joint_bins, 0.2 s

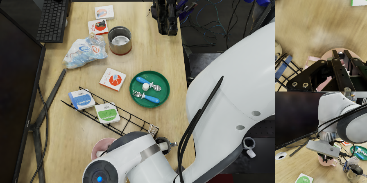R joints 26 22 3 -116 -2 139 99, 524 288 106, 0 0 -100, 93 36 0, 15. Camera 454 275 851, 0 -37 -93, -100 1 0

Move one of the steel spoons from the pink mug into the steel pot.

126 126 130 129 131 124 125 1
